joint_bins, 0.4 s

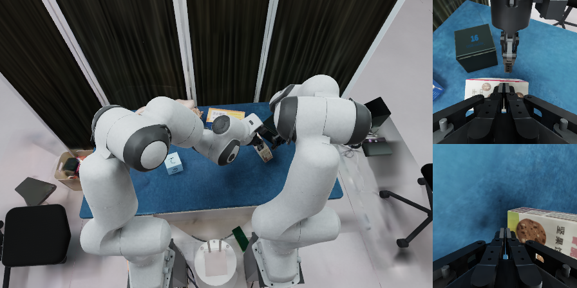R joints -6 17 -11 -133 29 131 72, 441 -328 59, -16 37 -92, -37 84 40, 1. L joints -5 20 -43 -138 0 189 -23, 407 -234 168, 27 -55 -79, -90 -43 -1, 1. Camera -198 -5 1105, 54 -3 -84, -7 -100 -1

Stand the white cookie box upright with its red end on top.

127 129 127 131 127 126 128 0 122 132 132 133 127 133 130 1
